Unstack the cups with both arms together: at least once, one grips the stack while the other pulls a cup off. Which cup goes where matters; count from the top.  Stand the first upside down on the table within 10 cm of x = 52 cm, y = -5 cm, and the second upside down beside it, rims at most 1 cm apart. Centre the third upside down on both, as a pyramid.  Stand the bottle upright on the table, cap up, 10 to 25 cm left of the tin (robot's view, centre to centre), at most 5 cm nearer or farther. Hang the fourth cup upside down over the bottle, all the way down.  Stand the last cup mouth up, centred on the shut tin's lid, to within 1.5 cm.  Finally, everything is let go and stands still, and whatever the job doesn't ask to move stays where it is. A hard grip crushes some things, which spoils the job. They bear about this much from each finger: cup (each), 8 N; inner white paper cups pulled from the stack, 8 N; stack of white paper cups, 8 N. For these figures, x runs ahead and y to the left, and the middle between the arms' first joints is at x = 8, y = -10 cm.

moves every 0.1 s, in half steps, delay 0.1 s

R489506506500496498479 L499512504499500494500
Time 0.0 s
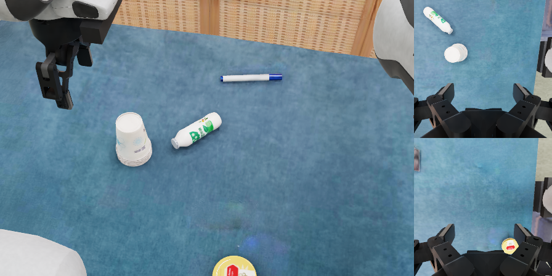C552 R575649360499600498477498403085e550562246 L449647386499600500481500402085e427563270

R477510515502494498479 L496524509500498490500
R451524530503486493483 L491550518498496478500
R430536545502480491492 L491576526495496466500
R398556562502474487500 L487610535494496452500
R376570574501470485500 L482634542493496444500
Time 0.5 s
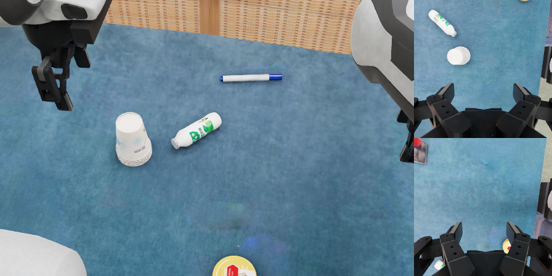C552 R568651365504600501487501401064e551560250 L447653389513599501485502401085e426561276

R356582586503466483500 L479656549491494436500
R347588592502462481500 L479668555490494433500
R345590599500460480500 L476674562490492431500
R346588605500460480500 L469678568490492433500
R347588613500460480500 L462674575490494441500
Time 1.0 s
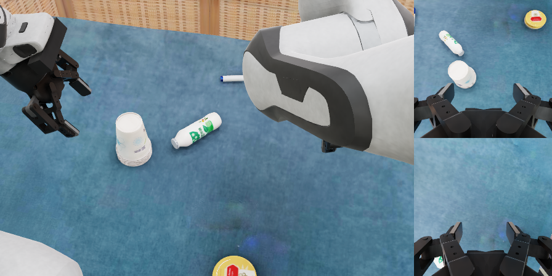C552 R540664380516598507513505401064e550556267 L445679396559581500494504400085e424557304

R391568587499472486500 L466636566492500463500
R389572588500472488500 L465644568492502463500
R382574593501470485500 L476642562494502458500
R362582606503464483500 L477642560494500450500
R343592610503462483500 L481632549495500456500
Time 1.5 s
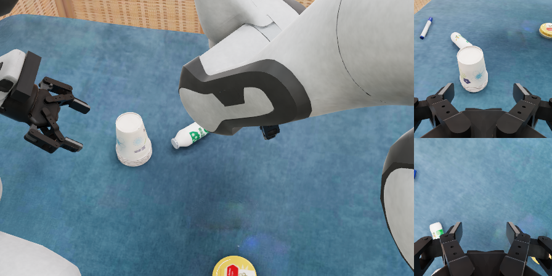C552 R518675395526596515536505407064e548557294 L441700406580560501499502400085e433566346

R335602613501462484500 L493616538496500460500
R350602606499468484500 L516582529498502472500
R369598600499472484500 L535550521500502482500
R399588588499478486500 L540526516502502489500
R426578576500484488500 L541508512503502493500
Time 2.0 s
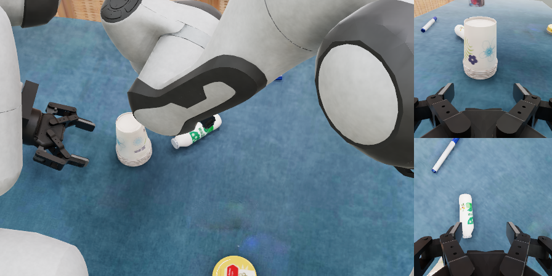C552 R491690411529593524558503419064e543567321 L442716410588547499500498400085e433583368

R463568559500492490500 L530502508
R490562543500498492500 L524504505
R506552529501500494500 L517504505
R510544520 L513504503
R507532515 L509504502
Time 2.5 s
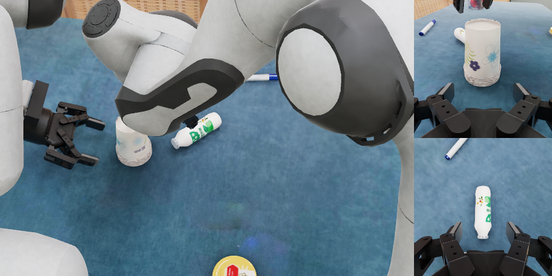C552 R488700417531592524562500421064e539576332 L446716411589546498499499400085e434584369

R503526514 L509504502
R498518511 L506504501
R496514509 L506504499
R496512509 L504504497
R496510509 L501504496
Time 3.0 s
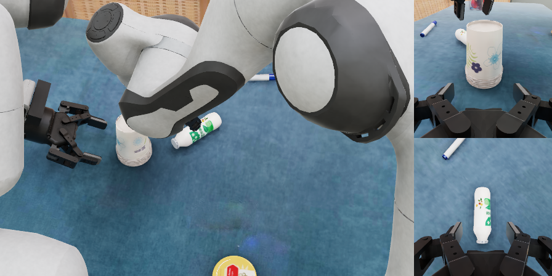C552 R488702418532592524562499421064e539578334 L447716412589546499499500400085e434584369

R497510507 L499504496
R499508504
R498506502
R500502502
hold
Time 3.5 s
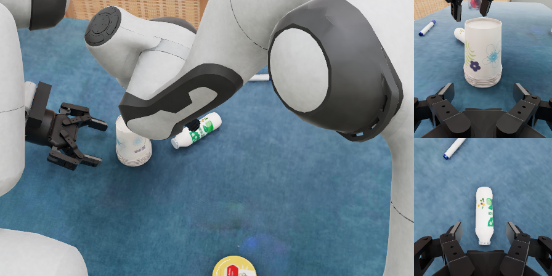C552 R488703419532591525561500421064e538579335 L447717411589546499499500400085e434585369

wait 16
R506518501
R513538503
R520560508
R521580512
R517584513
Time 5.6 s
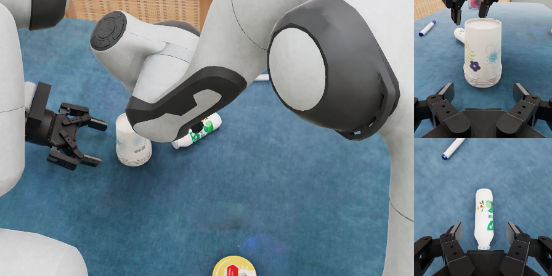C552 R491708420532591526562500422064e538581337 L447717411589546499499500400085e434585369

R513582514
R505564515
R499548516
R495532517502502502460
R493522516502502502460
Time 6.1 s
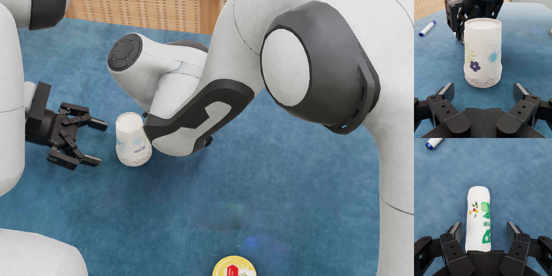C552 R494719420532591525562499422060e538585341 L447717411589545499499500400085e434585369

R493516514502502500460
R493512514502502500460
R492512512500502500460
R494512511500502500466
R494512511500502500466
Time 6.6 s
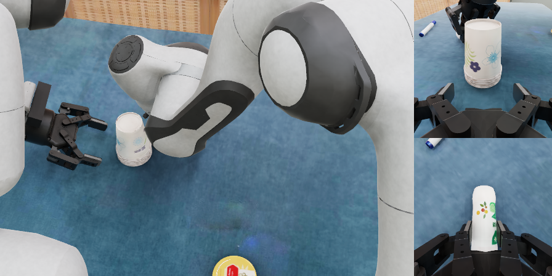C552 R494719421532591525562500422034e537586341 L447717411589545499499500400085e434585369

R494512509500502500466
R495506507
R496502503
R498488502
R498474502
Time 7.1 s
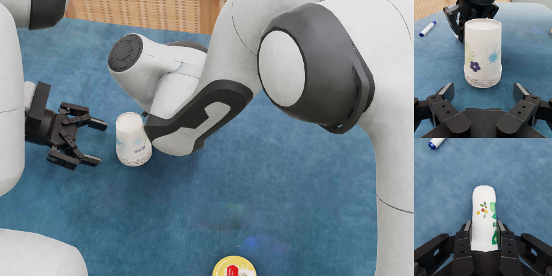C552 R493719422531591525562500421034e537586342 L447717411589545499499500400085e434585369

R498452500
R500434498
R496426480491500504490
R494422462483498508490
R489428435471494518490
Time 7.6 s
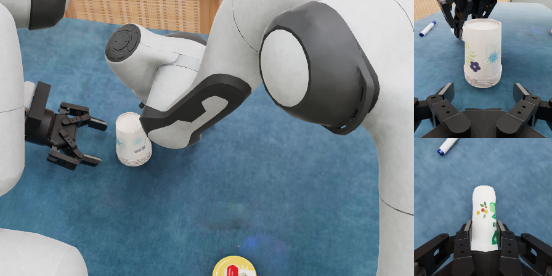C552 R491713423529593525562502421034e539584340 L447717411589545499499500400085e434585369

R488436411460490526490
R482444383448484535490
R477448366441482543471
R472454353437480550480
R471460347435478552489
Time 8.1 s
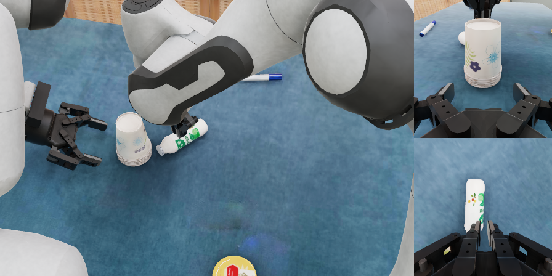C552 R483704407505600497567494426004e547578336 L447717411589545499499500400085e434585369

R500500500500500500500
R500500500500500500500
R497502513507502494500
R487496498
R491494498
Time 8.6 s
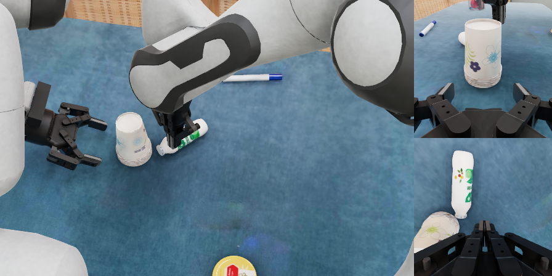C552 R482703402498599489569493428001e551577336 L447717411589545499499500400085e434585369

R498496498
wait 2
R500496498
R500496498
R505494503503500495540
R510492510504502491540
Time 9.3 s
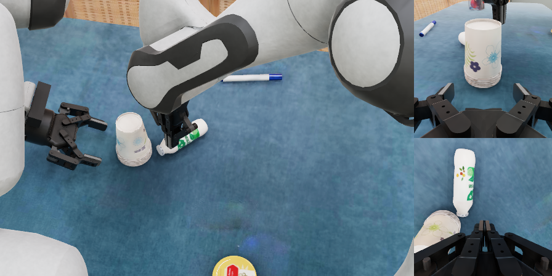C552 R482703402498599489569493428005e550577336 L447717411589545499499500400085e434585369

R515486523511504483540
R519478533518506476540
R514468538528506468540
R508458541535508462533
R499454535539508461524
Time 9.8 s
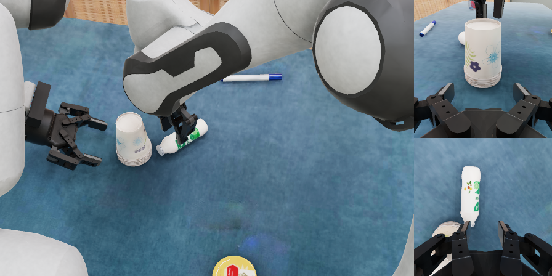C552 R483701409510599502565495425049e545576334 L447717411589545499499500400085e434585369

R492454532540508463515
R495468526532508469506
R499482523527508474500
R512506520517506482500
R522526518508504488500
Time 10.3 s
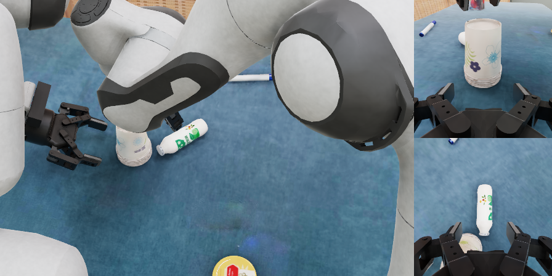C552 R479696414526594523562501422064e537575331 L447717411589545499499500400085e434585369

R526536515503502493500
R523542512
R514538509
R506532507
R501524506
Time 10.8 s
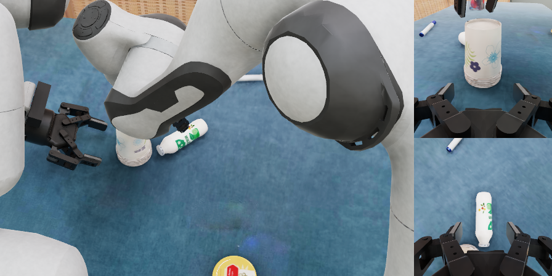C552 R483700415529593523561501421064e536577332 L447717411589545499499500400085e434585369

R499516504
R499512504
R499510504
R499510504
R499510504
R499510504
R499510504
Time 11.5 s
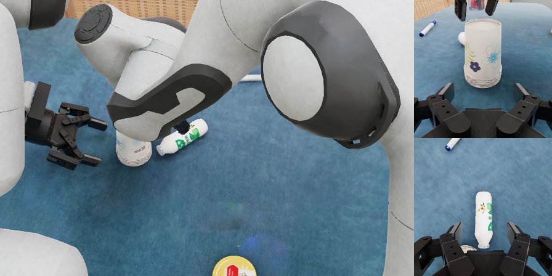C552 R483702416529593524561501421064e536577333 L447717411589545499499500400085e434585369

R499506504
R498502502
hold
hold
hold
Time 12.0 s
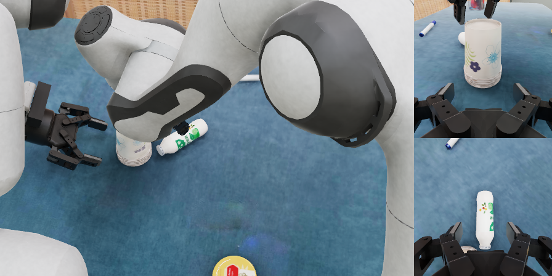C552 R483703416529593524561501421064e536579334 L447717411589545499499500400085e434585369

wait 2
R511520504
R520540508
R525564511
R527580513
R523580512
R517574511
R509554513
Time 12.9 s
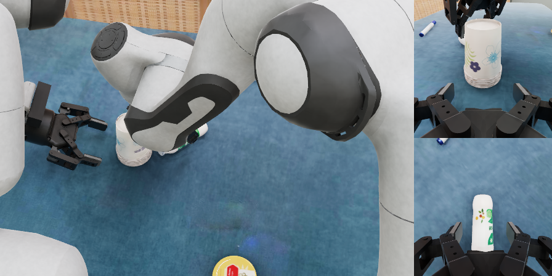C552 R488715418530593523562500421064e536583338 L447717411589545499499500400085e434585369

R502538512
R498522511500502500460
R498512509500502500460
R495506507502500498460
R497504505502500498460
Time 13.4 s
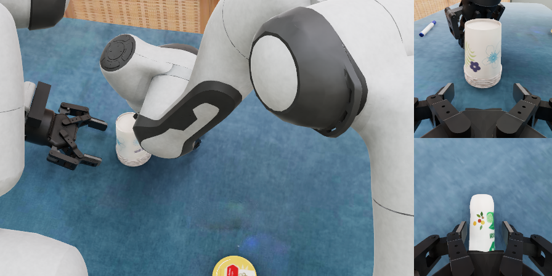C552 R489720419529593522561500421042e535587341 L447717411589545499499500400085e434585369

R499502504502500498460
R498502502500500498467
R500502502500502498467
R500502502500502498467
R500498502
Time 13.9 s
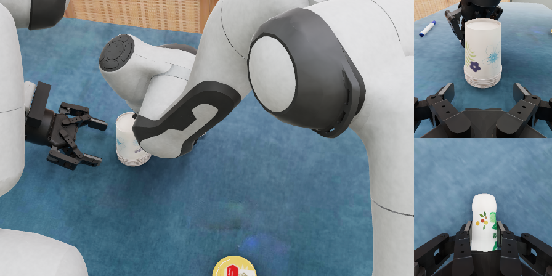C552 R488720420529593523561500421033e535587341 L447717411589545499499500400085e434585369

R500492502
R502478500
R502464500
R504444497
R505426493
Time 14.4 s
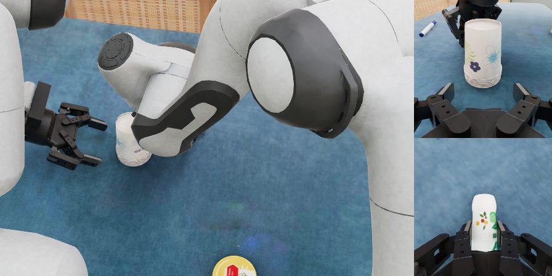C552 R488719421529593524561501421033e535586341 L447717411589545499499500400085e434585369

R512418477491498504490
R519416463484494509490
R530424439469492520490
R543432420459488529490
R542440396449484541490
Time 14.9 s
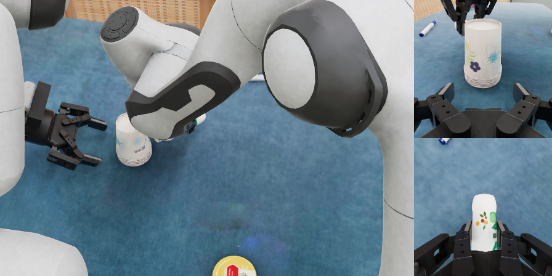C552 R488709418522597514562498422033e541581338 L447717411589545499499500400085e434585369

R536444378442480548490
R521450363438478555490
R509456353436478558490
R489462347434476558490
R474468344435476560490
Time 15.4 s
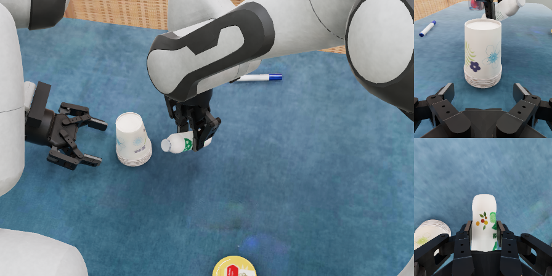C552 R491702398489596475571490431033e556576335 L447717411589545499499500400085e434585369

R454474344435476560490
R436482346433478563490
R420488349433480563490
R409492353434482565490
R404494369439484559490
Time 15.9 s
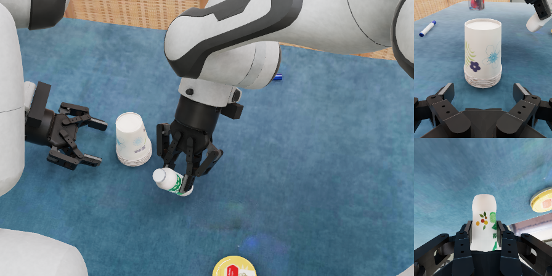C552 R482700370467571437583490445033e566582340 L447717411589545499499500400085e434585369

R403494385444488556490
R415496413455492548490
R425500434463494540490
R447508462475496529490
R465514480486498521490
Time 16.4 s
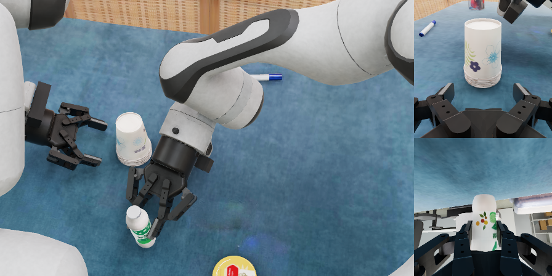C552 R469705353458543420588496452033e569597351 L447717411589545499499500400085e434585369

R482514493491500514490
R492514500496500511490
R496508501498498509490
R496504501500498508490
R496496499499498506490
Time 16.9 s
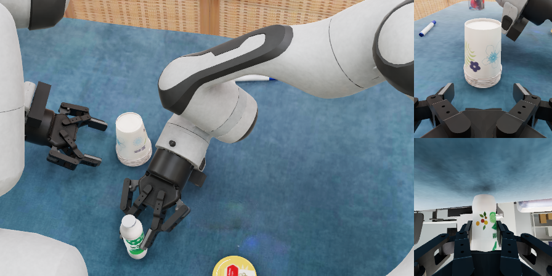C552 R467710353456539419587497452033e569604354 L447717411589545499499500400085e434585369

R496492499499498506490
R495490497499498506490
R497488496499498506490
R497488496499498506490
R497488496499498506490
R497488496499498506490
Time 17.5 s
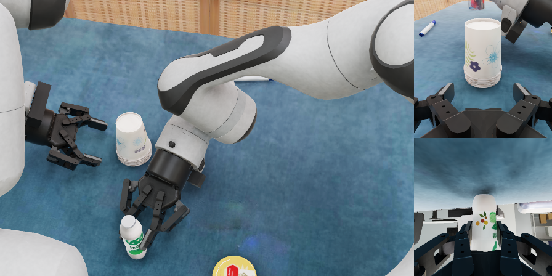C552 R467710353456539419588498452033e569605355 L447717411589545499499500400085e434585369

R499488496
R497490496
R498490498
R498492500
R498494500
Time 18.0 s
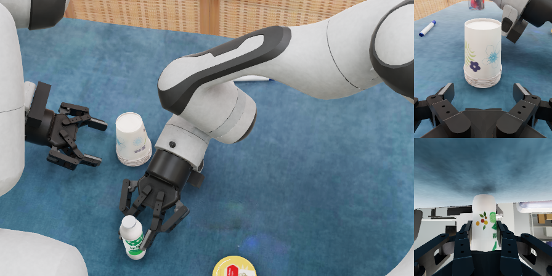C552 R466709352456537418588500453033e569605355 L447717411589545499499500400085e434585369

R500496500
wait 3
R502506500
R502512500502500498490
R502516500
R502520500
R502520500
R502520500
R500520500
R500520498
R500518498502500500537
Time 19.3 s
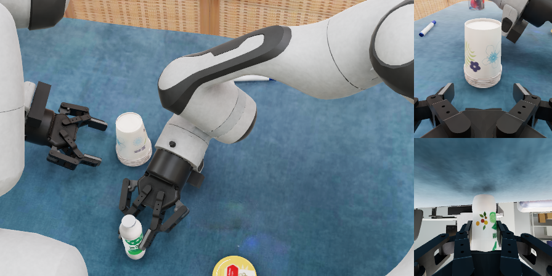C552 R467710352456537418588499452033e569605355 L447717411589545499499500400085e434585369

R498516500502500500537
R496512503504500499537
R499508504504500499528
R501506504504500499519
R503504504502498500510
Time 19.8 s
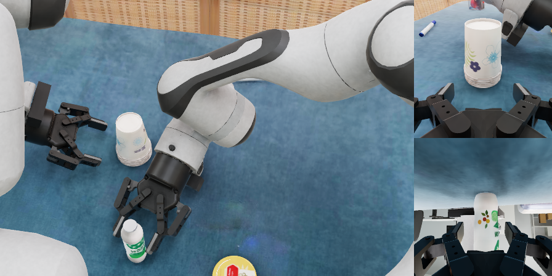C552 R466711352456538419588500452069e568606355 L447717411589545499499500400085e434585369

R509498513
R513492522
R522482536
R532472547
R541462561
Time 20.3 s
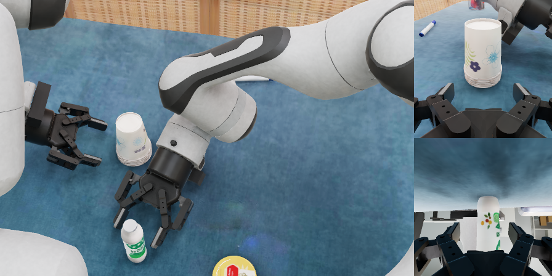C552 R467711357456539419588500452070e568606355 L447717411589545499499500400085e434585369

R549456570
R547448578502498498507
R543444581507498494507
R530432596522496485505
R518420607532494479500
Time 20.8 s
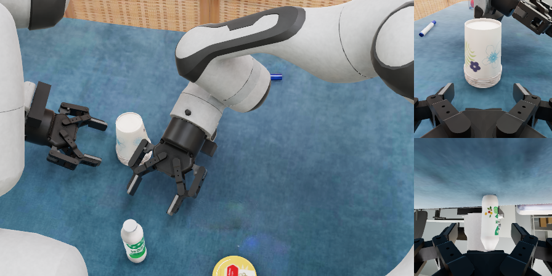C552 R473705372455542421587503451077e568604354 L447717411589545499499500400085e434585369

R498410619545490470500
R480402624554490465500
R464410622558490462500
R454420617560490461500
R452444606556492464500
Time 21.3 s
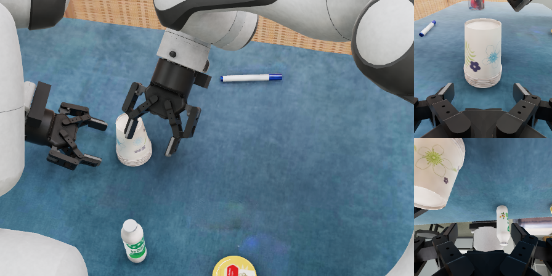C552 R469691397468573439590504457077e559596351 L447717411589545499499500400085e434585369

R452466595550496467500
R462490575540500474500
R469508559531502480500
R487524537518502486500
R498536521509504492500
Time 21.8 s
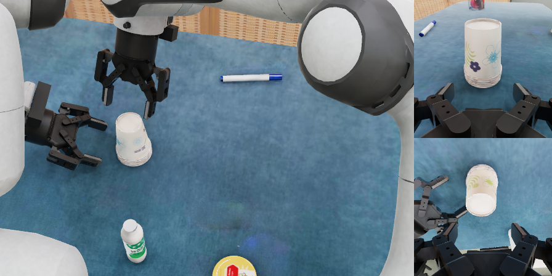C552 R461689410483590460592501462077e546594349 L447717411589545499499500400085e434585369

R502538512503504495500
R502536508
R501528504
R498518502
R496508503
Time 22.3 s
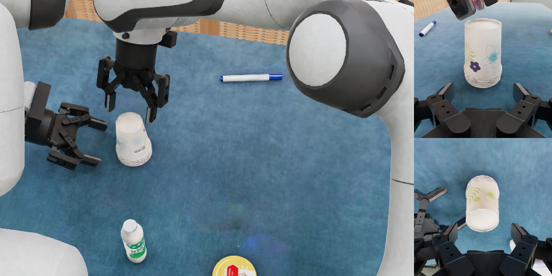C552 R461696411484591461592500461077e544596350 L447717411589545499499500400085e434585369

R496500503
R496498503
R496496503
R498496502
R498496502
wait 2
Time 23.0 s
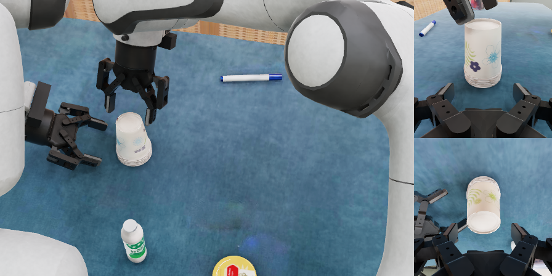C552 R461696412484591461592500460077e544596350 L447717411589545499499500400085e434585369

hold
hold
hold
R500514500 L502498500500498500500
R500528498 L506496501500494500500
R498542500 L506496501
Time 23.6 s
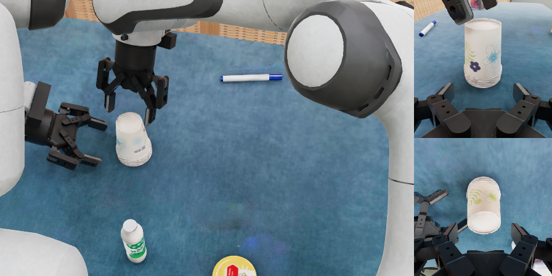C552 R461697412484591462592499460077e544597350 L447717411589546499499500400085e434585369

R496552499 L506496501
R496552499 L506496501500494500500
R498546498 L504496501500494500500
R498532500498500502483 L504494501
R498520502498500502483 L504496499
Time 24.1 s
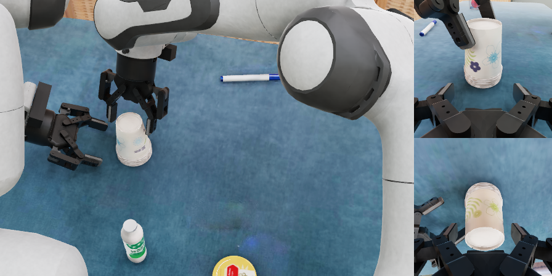C552 R461705411484591462591499460074e543600352 L447717411589546500501500400085e434584369

R498510502500500502486 L502496500
R498506502
R498504502
hold
R498512500 L508504500
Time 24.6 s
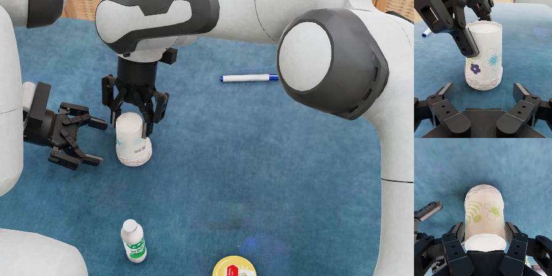C552 R460706412484591462591499459060e543601352 L447716411589545502502500400085e434583368

R498522500 L515506501
R500530500 L527508501
R500534500 L535510499
R500526500 L540512498
R498522500 L545514499
R498522500 L545512499
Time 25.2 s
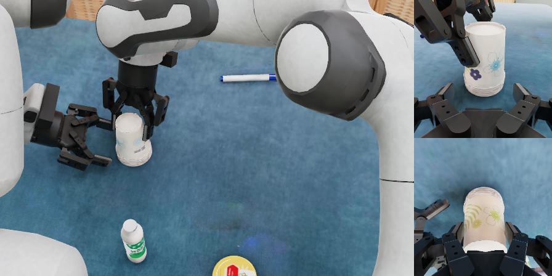C552 R461708412484591462591499459060e542602353 L453717411589545502502500400085e436584368

R498520500 L543512499
R500508498 L536510499
R502494498 L532510498
R502484498 L526508499
R502472498 L520506498
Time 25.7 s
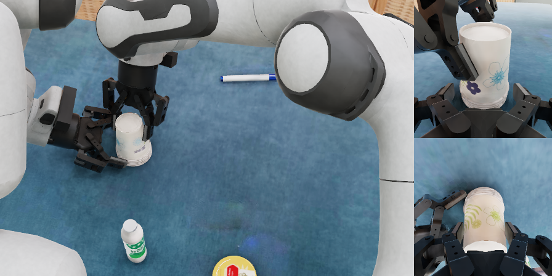C552 R461708412484591462591499459060e542602353 L460719411589545502502500400085e438584368

R502472498 L516504499
R501474496 L512504500
R503474493 L508504498
R502476491 L506502499
R502476491
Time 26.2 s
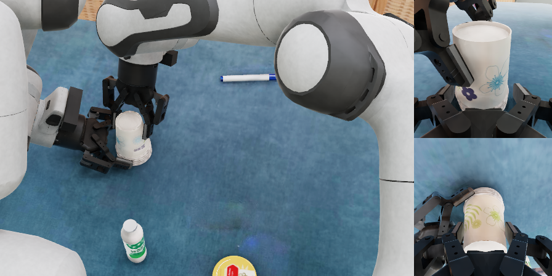C552 R460708413484591462591499459060e542601352 L462720411589545502502500400085e439584368

R502476491
R502478491
R504484491
R506490489
R506496489
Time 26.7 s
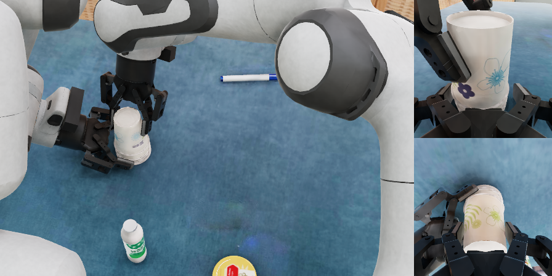C552 R460705413484592463591500459060e542600352 L463720411589545501502500400085e440584368

R504502491
R503502493 L496500501
L496500501
hold
hold
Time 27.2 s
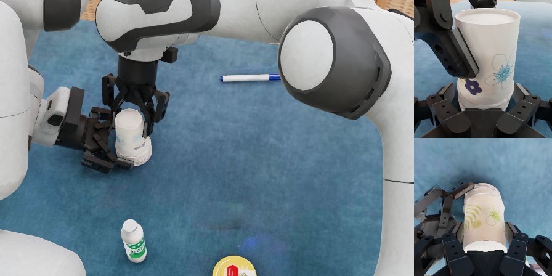C552 R461705411484591461591499460060e543600352 L462720411589546501502500400085e440584368

hold
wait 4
L500500500500500500487
L500500500500500500487
L500500500500500500491
hold
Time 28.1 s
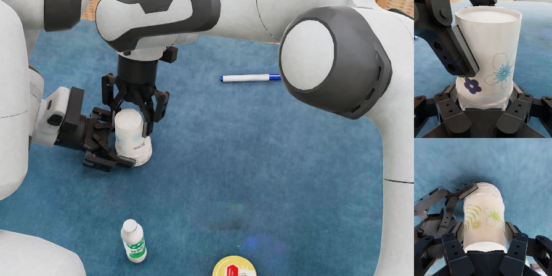C552 R461704411483591462591500460060e543599351 L462720411589546501502500400072e440584368

R500500500
R500498500
R500488500
R502478498
R503462495
R507448493
R510432490
R512420489
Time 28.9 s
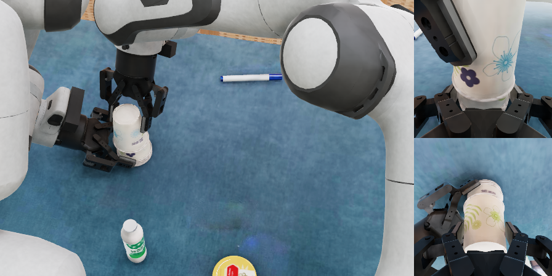C552 R460699411483591462591500459060e544596350 L462720411589546501502500400072e440584368

R511410492
R511402492
R522412487
R533424483
R568456472
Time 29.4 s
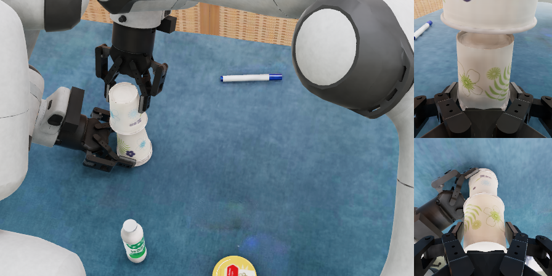C552 R462682410483591462592501460060e546588345 L462720411589546501502500400072e440584368

R596484460
R625532452
R639568449500498500500
R624600458
R605616466
